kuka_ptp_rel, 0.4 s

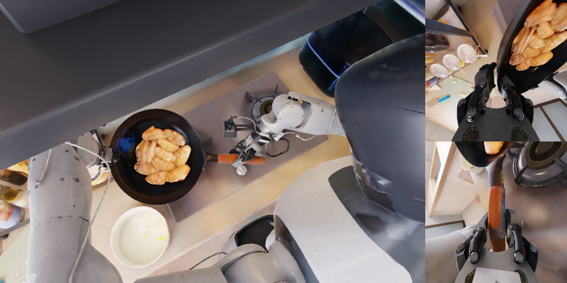R joints -45 -62 37 -110 -10 8 68, 305 75 138, -9 77 -64, 74 -38 -56, 32. L joints 114 36 -105 -87 -28 -22 -53, 464 414 243, 23 -15 -96, -48 -88 2, 3. Camera 86 281 968, 35 -20 -92, -49 -87 0

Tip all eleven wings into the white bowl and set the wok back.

R: PTP_REL {A1 3.85, A2 -1.98, A3 -2.88, A4 1.89, A5 -0.80, A6 -0.56, A7 0.58}
R: GRIP(0.0)
L: PTP_REL {A1 -7.71, A2 -6.45, A3 4.82, A4 -3.94, A5 3.96, A6 1.70, A7 0.59}
L: GRIP(0.0)
